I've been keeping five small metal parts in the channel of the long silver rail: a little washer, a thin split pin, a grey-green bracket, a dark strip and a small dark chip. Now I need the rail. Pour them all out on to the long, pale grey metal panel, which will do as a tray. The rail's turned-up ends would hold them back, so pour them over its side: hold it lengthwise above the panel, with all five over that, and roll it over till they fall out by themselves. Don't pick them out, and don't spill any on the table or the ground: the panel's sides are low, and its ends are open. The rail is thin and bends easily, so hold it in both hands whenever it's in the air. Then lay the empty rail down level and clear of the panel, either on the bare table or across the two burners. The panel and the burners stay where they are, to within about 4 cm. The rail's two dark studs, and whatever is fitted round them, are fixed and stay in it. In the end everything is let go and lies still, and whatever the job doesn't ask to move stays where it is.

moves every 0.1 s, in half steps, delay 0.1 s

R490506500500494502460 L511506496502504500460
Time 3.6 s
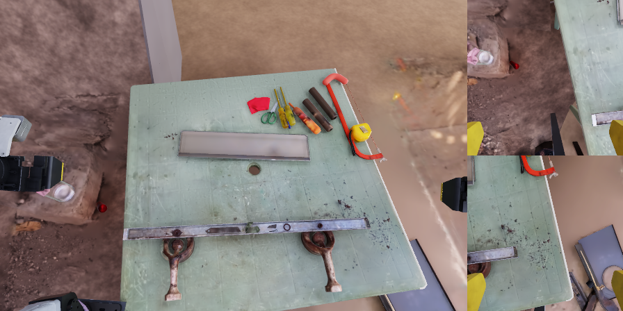C563 R621630294504588548600500492094 L400630303502590543600500497094

R478512500502490502460 L523512494502508498460
R447528502505474505478 L555528481505522495479
R419534503512460508500 L586534471510534490500
R389544505519442513500 L619548463515548485500
R374550510523432516500 L638552464519554482500
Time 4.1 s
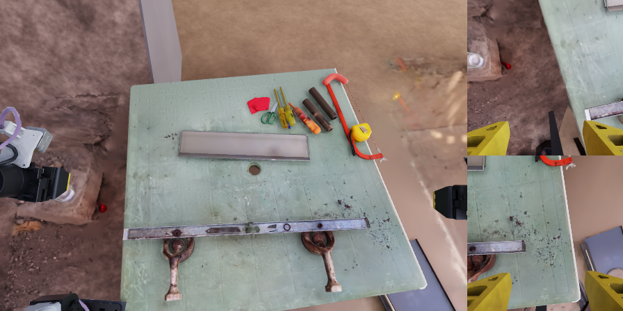C563 R611639292494589546600504507055 L411638299511590542598497481055

R362558514528424517500 L647560470523562479500
R359558519530420519500 L650562476524564477500
R361558520532416520500 L645562483524564475500
R364554522535414524500 L646560487525566473500
R368554521535412526500 L641556492527566470500
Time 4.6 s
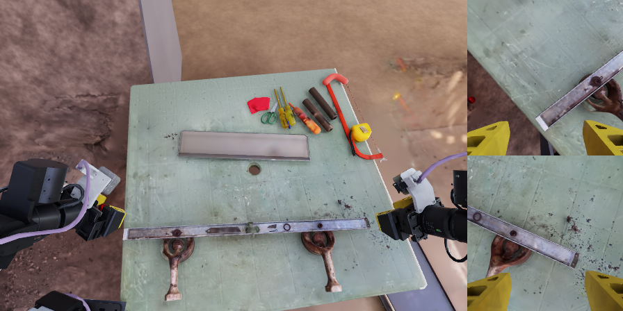C563 R585657290462583541584512553055 L439656290538585537580490441055

R369554519535410526500 L639554494529570470500
R373556518533410526500 L634550497531572468500
R379558515534408528500 L632552499529574468500
R388556511534410528500 L624552501529574468500
R395554506532410531500 L618548502528576466500
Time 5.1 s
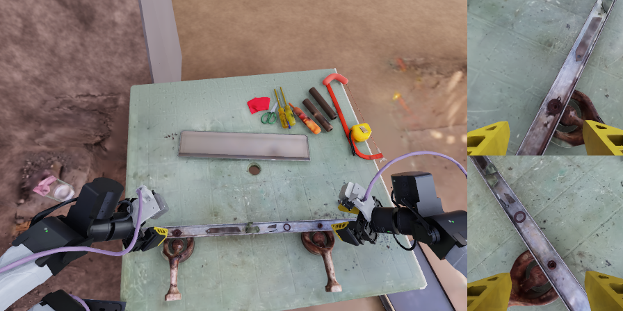C563 R563674290434573521543514589055 L461675288561576521546487412055

R411544501530420529500 L600534503529568468500
R424534496528430527500 L586524502527562468500
R445512498525448524500 L565506498523548473500
R456494502522460520500 L548498497518538478500
R470482504516474517500 L531490494513526483500
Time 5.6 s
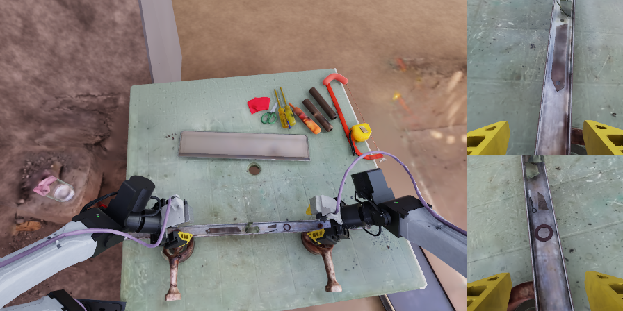C563 R552686289424564500506507600055 L474685290574567507515493401055

R478480502511482514500 L521490492508518488500
R484482499504488511500 L515488493506512491500
R485484499502492510500 L511490492502510491500
R487486498500492508500 L509492492501508494500
R487486498500494508500 L506494491499508494500
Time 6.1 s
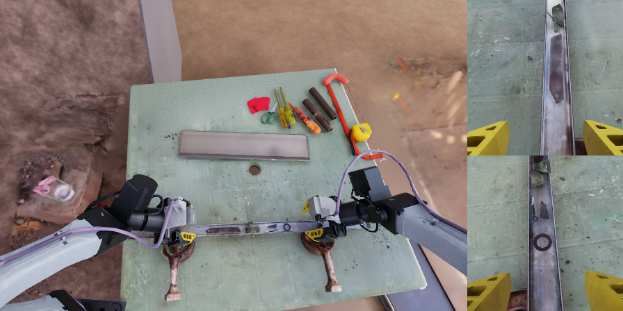C563 R551685290422562499501502600055 L476684291576564506511497401055

R487486496500494508500 L506496491499508494500
R489488496497494507500 L506496491499506494500
R489488496497494507500 L506496491499506496500
R489488496497494507500 L504498491499506496500
R489488494497494507500 L504498491497506496500
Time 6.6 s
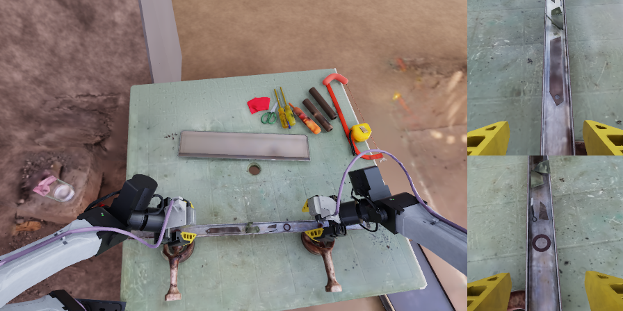C563 R551685290422562499500501600055 L476684291577564506510497401055

R489488494497494507500 L504498491497506496500
R491490494497496507500 L504498491497506496500
R491492494497496505500 L504498491497506496500
R493492493497496505500 L504498491497506496500
R493492493497496505500 L504498491497506496500
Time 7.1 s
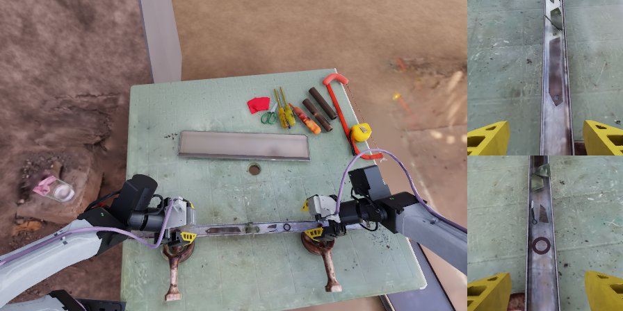C563 R550684290421562499500501600055 L477684291577563505509497400055

R493492495497496505500 L503500493
R493492495497496505500
R493492495497496505500
R493494495497498505500
R493494495497498505500
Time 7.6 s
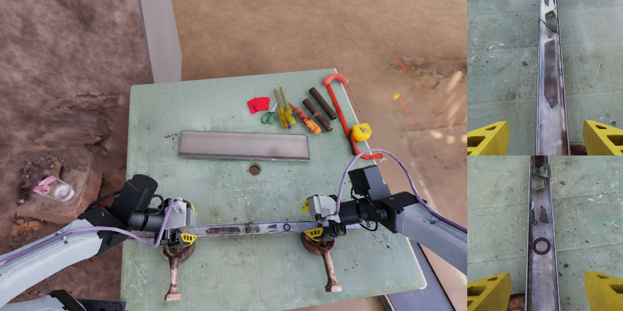C563 R550684290421561499499501600055 L477684290578562503507496400055

R493494495
R495496495
R495496495
R495496497
R495502495 L500506500
R495508495 L500512500
R495510495 L500512500
R495516493 L497516496
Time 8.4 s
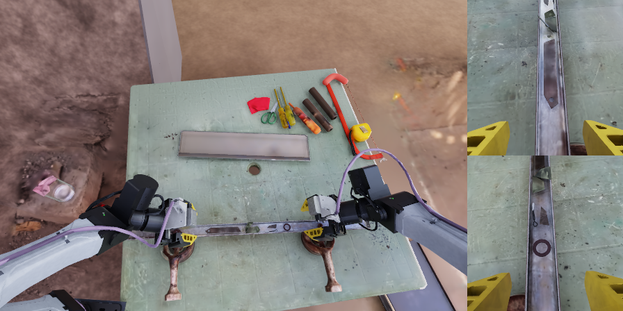C563 R550684290421561499499501600055 L477685290578562503507495400055

R496520491 L497516496
R496520489 L497516496
R496520489 L500516498
R496520489 L500516498
R496518489 L500514498
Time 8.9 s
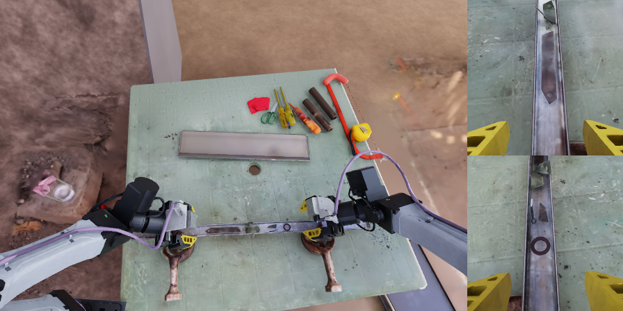C563 R550687290420561499499500600055 L477688289578562502507495400055

R498522488 L500514498
R496522489 L502514498
R496520489 L502514498
R496520489 L502516498
R498520490 L500516498
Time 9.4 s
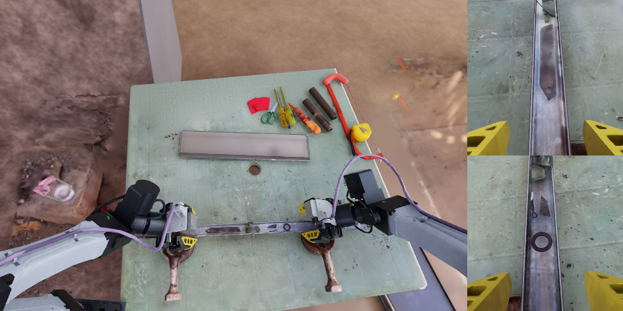C563 R549690290420561498498500600055 L477690289578562502507495400055

R498520490 L500514500
R498520490 L500514498
R498522490 L500516500
R498518490 L500514500
R498514490 L500510500
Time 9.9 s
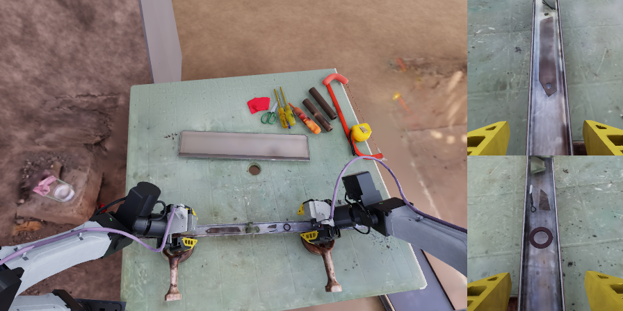C563 R549693289420561498498500600055 L477693289578562502507495400055

R499508492
R498506490
R498506490
R498506490494498501500
R498508488494498501500
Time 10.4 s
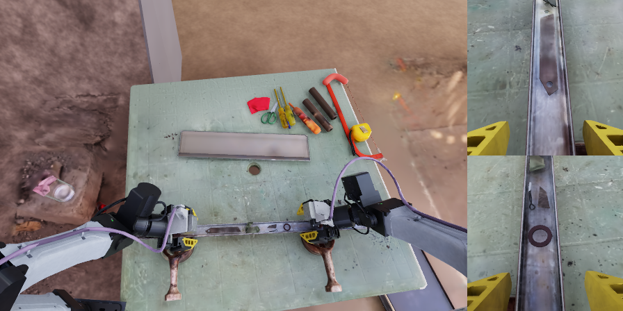C563 R549693290420560499498500600055 L477694289578562503507496400055

R498506490494498501500
R498504490
R498502490
R498502490
R498502490
R498502490
R498502490
R498502490
R499502492
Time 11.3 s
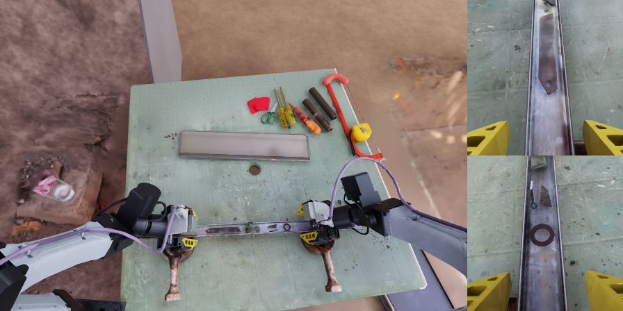C563 R549694289420560497498502600055 L477694289578562503507496400055

R499502494
R499502496
R499502496
R499502496
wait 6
R502502498500500500460 L500500500500498502460
R502502498500500500460 L500500500500498502460
R502502500500500500466 L500500500500498502465
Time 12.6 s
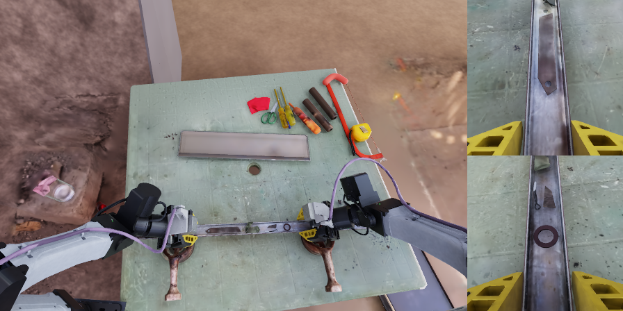C563 R549694288420560496497502600032 L477694289578562503507496400032

R502502500500500500470 L500500500500498502469
R502502500500500500469 L498500500500498502468
R502502500500500500469 L498500500500498502468
R500490500 L498490500
R500478502 L500478502500500500490
R499450506 L499450506
R499422515 L500424512
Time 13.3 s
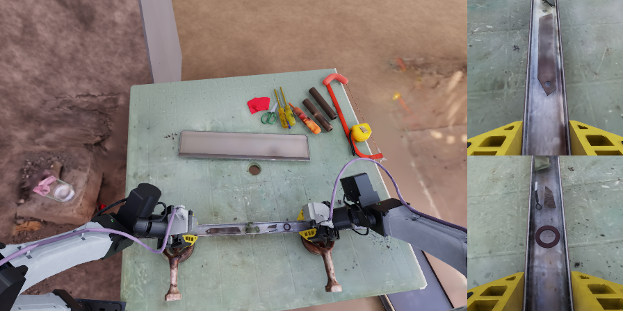C563 R549693288420560495497504600032 L477693288578562502507494400032

R499404551 L501408551
R501400581506504499490 L504406585506504499490
R501420612506506499490 L503426622504506499490
R499448624500506500490 L501450636500508498490
R498472631498506500490 L501474642496508499490
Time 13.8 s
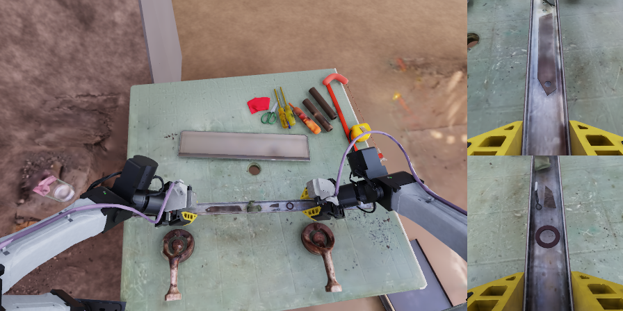C563 R550679305420560499499500600032 L477679306578562503505498400032

R497482633498506500490 L501482642498508498490
R497482635508506500490 L501484644508508499490
R497482635518506499490 L501484644516508499490
R495482637530506498490 L499486647528508499490
R496482641540506498490 L500484651538508497490
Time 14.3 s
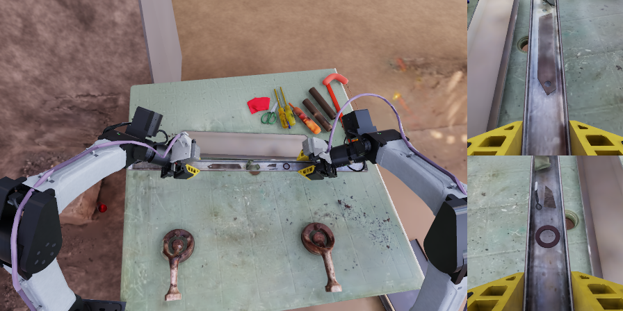C563 R550679334420559506502493600032 L478679338578562504501505400032

R495484637547506499490 L499486645546508497490
R495484635553506498490 L499486643552506496490
R494480619551504499490 L499482624550506497490
R494476609551504499490 L501478612550506497490
R496472584542502498490 L502474585542504496490
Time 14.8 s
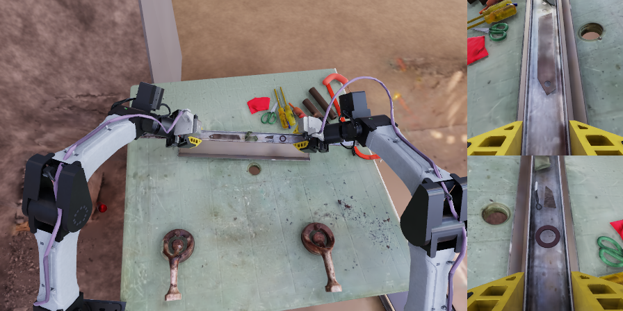C563 R550681357421557522505470595032 L478681363579560516498528404032

R496470566536502497490 L502472565534504498490
R496470545528502499490 L502472542526504497490
R498470533522502498490 L502474530520504498490
R497474525518500499490 L502478522516502497490
R498474523516500499490 L502478520514502497490
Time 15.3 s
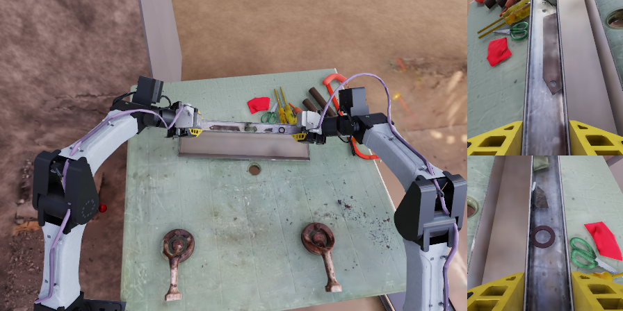C563 R550681363421555528506462592032 L477680369579558521498536407032

R498476523516500499490 L502480520514502497490
R498476521516500499490 L501480518514502497490
R498476521516500499490 L501480518514502497490
R498476521516500499490 L501480518514502497490
R498476521514500497490 L501480518514502497490
R498476521514500497490 L501480518514502497490
R497478519514500497490 L501482514512504498490
R496482513510502498490 L502484512510504498490
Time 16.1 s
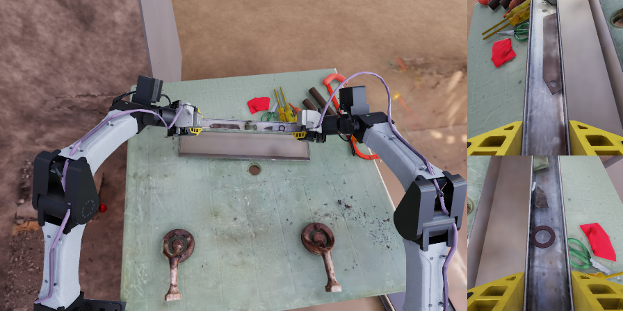C563 R550680364421554529506459591032 L478679370579557523498539408032

R496484513510502500490 L502486510508504499490
R498484511510502498490 L502486510508504499490
R498484511508500499490 L501486508506504499490
R498486509508500499490 L501488506506504499490
R498486509506500499490 L501488506506504499490
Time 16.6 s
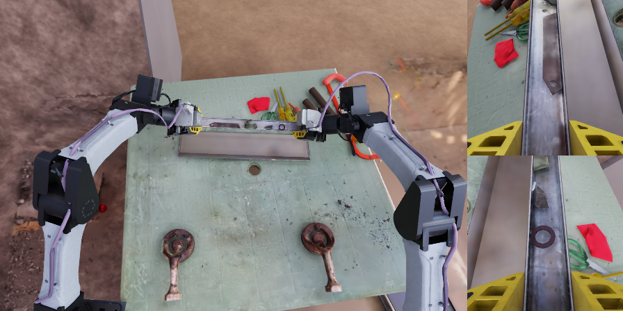C563 R550680365421554530506458591032 L478679371579557523498540408032

R497486507506500499490 L503490504506504497490
R497486507506500499490 L501490504506502499490
R497486507506500499490 L501490504506502499490
R497486507506500499490 L501490504506504497490
R497486507506500499490 L501490506506502497490
R497486507506500499490 L501490504506502499490
R497488507506500499490 L501490504
R497490505 L501490504
R497492505 L500492502
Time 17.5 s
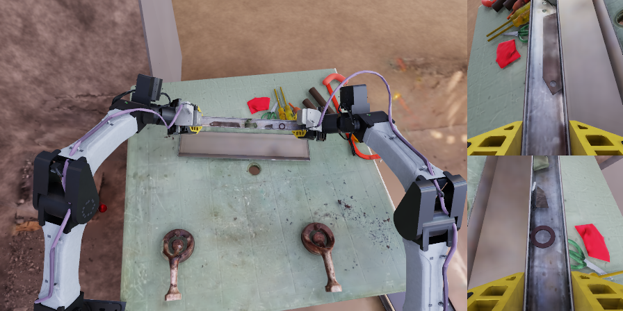C563 R550679365421554530506457590032 L478678371579556524498541409032

R497492505 L498492502
R497492505510500500490 L498492502508502499490
R497494505516500499490 L498494502514502499490
R496496503532500498490 L498496500530502498490
R496490501549500499490 L498490498546502497490
R498474502569500497490 L496474501569502497490
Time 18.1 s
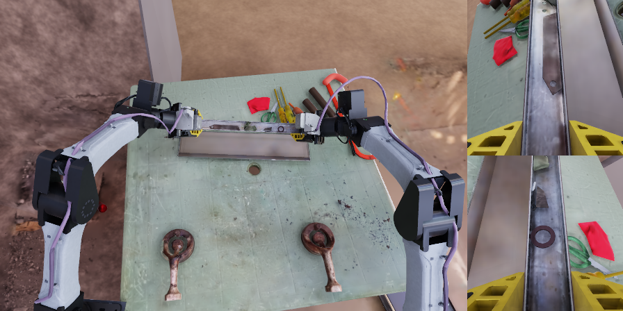C563 R549687363422553532505455589032 L477686369579555525498543410032

R501450514591500497490 L498450513589500495490
R503436524605500496490 L502436522603500495490
R505434528611500495490 L503434526611500495490
R505432528611498495490 L503434526611502495490
R504430524609498496490 L502430522609502496490
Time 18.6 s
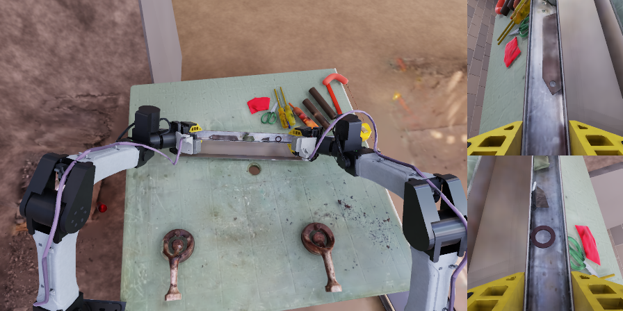C563 R549692362422538550504423564032 L476690367580540545500575434032

R504428522603500497490 L502428522603502497490
R505440515593500497490 L503438518593502499490
R505460507579500497490 L504458511577502500490
R504474501567500498490 L505474503567502499490
R506478497560500497490 L504478499559502499490
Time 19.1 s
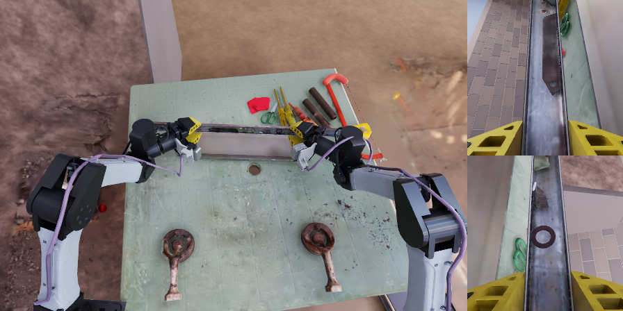C563 R549684367422512562502402522032 L476682370580513558501597476032

R505476495557500497490 L504478497555502500490
R505476493553500498490 L504476497551504501490
R504478491550500497490 L503476495549504501490
R504476491550500497490 L503476495549504501490
R505472493550500497490 L503472495549502501490
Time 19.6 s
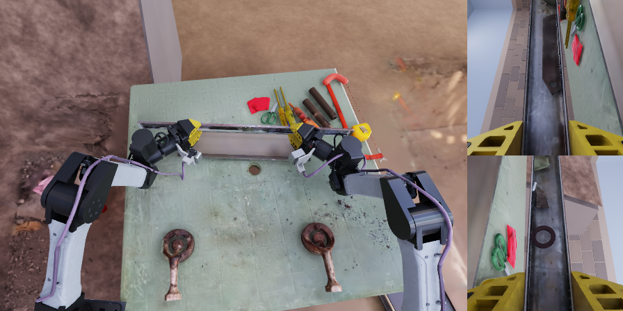C563 R549683367422498563501400498032 L476681370580498560502600500032

R505466493552500496490 L504466497551502501490
R505460495552500496490 L506460499551502501490
R505456493552500496490 L506458499551504501490
R505458493550500497490 L504458497549504501490
R504464491542500496490 L503464495541504502490
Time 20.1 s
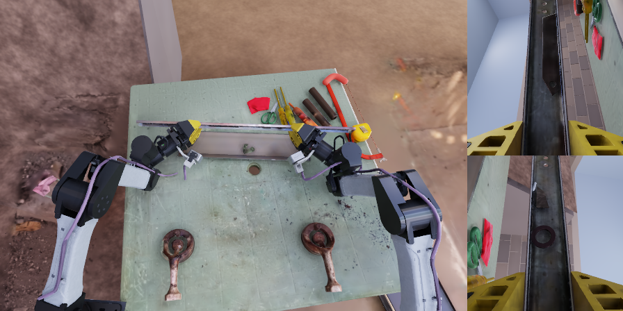C563 R549679368422484561500403474032 L476677370580483558503597524032

R504472489534500498490 L503470495533504502490
R504480489524500497490 L505478495523504504490
R504488491518500497490 L505486495517504503490
R504492491514500497490 L505492495513502504490
R504496491512500498490 L506496497511502502490
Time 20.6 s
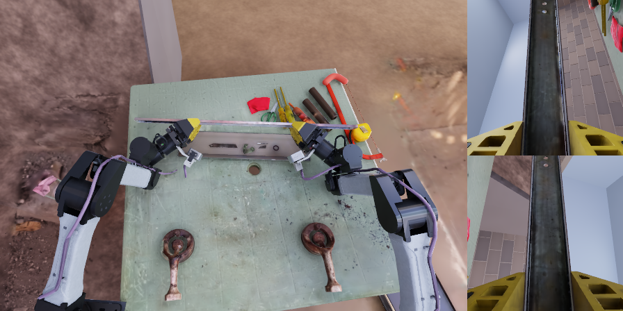C563 R549676368422478559500407464032 L476674370580477556503594534032

R505498493510500498490 L506496497509502502490
R503498493510500498490 L504498497509502502490
R503498493508500499490 L504498497507502503490
R505500493508500499490 L504498499507502503490
R503500493508500499490 L506500499507504503490
R503500493508500499490 L506500499507504503490
R503500493508500499490 L506500497507504503490
R503500493508500499490 L506500497507502503490
R503500493508500499490 L506498497507502503490
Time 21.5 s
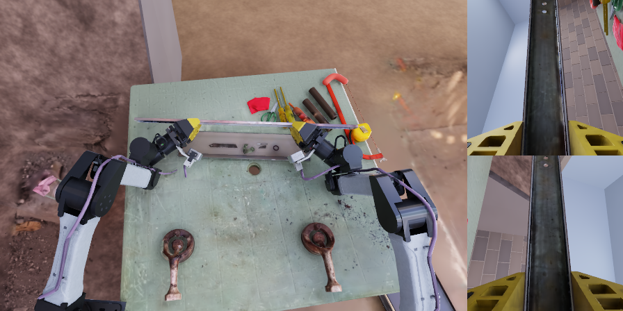C563 R549675368422477558500407463032 L476673370580477555503594535032

R503498493507500497490 L504500499507502503490
R503500495506500497490 L504500499505502503490
R503500495 L504502499
R503500495 L504502499
R503500495 L504502499
R503500495 L504502499
R503500495 L504502499
R503502495 L504502499
R504502497 L504504499
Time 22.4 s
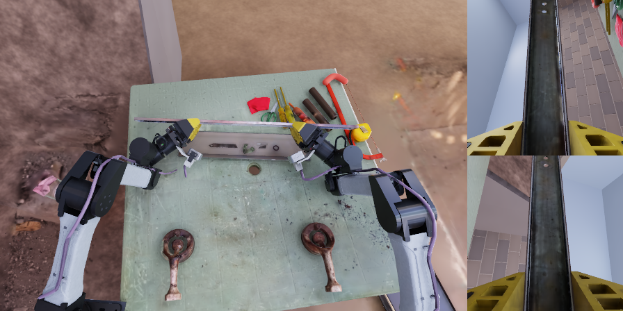C563 R549675368422476558500408461032 L476673369580476555503593537032

R501504496 L504504501
R499504496 L504506499
R500506498 L502508500
R502506498 L502508500
R502508498 L502508500
